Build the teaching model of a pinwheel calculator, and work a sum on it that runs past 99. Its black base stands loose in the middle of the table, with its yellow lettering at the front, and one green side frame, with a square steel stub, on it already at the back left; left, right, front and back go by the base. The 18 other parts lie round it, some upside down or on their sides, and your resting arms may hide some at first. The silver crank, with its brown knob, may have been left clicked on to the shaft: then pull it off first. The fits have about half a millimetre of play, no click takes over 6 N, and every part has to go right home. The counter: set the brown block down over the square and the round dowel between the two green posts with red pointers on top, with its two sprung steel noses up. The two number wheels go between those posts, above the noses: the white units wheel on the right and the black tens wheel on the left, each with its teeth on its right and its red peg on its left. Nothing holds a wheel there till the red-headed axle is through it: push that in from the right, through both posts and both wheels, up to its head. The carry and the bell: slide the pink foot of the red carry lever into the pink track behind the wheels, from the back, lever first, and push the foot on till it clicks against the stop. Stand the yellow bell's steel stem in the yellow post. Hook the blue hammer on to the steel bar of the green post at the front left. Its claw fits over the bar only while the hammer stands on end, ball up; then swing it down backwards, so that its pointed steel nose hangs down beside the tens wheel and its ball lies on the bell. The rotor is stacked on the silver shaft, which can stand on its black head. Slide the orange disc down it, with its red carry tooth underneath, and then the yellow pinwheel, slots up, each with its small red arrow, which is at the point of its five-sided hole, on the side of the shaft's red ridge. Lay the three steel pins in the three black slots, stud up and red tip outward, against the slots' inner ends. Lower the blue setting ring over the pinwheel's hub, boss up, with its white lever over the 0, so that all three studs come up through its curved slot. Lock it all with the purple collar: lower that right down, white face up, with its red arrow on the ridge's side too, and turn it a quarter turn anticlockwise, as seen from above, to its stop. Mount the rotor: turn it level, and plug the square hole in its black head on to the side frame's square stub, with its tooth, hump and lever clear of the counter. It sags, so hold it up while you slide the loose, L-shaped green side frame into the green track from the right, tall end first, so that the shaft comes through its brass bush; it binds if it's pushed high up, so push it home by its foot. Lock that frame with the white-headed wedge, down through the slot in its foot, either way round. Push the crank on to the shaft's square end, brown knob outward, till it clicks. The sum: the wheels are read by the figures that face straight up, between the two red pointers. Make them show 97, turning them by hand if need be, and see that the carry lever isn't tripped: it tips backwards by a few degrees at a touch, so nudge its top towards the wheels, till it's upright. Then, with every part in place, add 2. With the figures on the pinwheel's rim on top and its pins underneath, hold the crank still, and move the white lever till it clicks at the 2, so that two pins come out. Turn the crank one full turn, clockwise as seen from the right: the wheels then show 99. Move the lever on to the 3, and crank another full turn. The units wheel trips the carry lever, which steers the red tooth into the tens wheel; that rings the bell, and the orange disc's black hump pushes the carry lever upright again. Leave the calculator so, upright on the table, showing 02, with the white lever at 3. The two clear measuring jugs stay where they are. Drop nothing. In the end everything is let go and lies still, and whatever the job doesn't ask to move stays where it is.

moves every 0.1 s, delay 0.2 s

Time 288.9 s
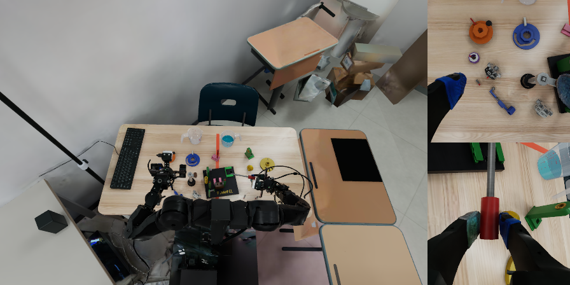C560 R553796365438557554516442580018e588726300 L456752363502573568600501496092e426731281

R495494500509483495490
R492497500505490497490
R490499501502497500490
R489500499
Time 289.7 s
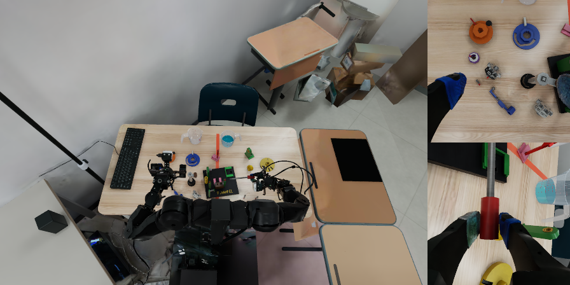C560 R551794364432558545490432573018e588725303 L456752363502573568600501496092e426731281

R496499500
R496497501
R496497500
R496498500
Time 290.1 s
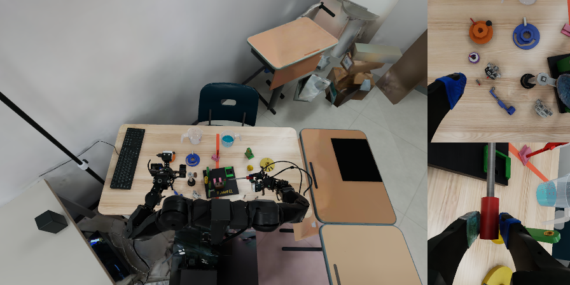C560 R550795364432558545489432573018e588726303 L456752363502573568600501496092e426731281

R498499500
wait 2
R497498500500496503490
R494498499500494505490
R499500502500497503490
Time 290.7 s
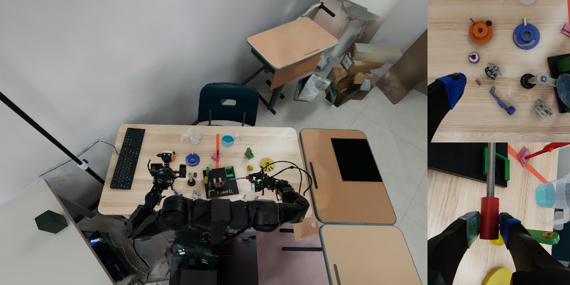C560 R548794363430557543489432573018e587726303 L456752363502573568600501496092e426731281

R501501501
hold
hold
hold
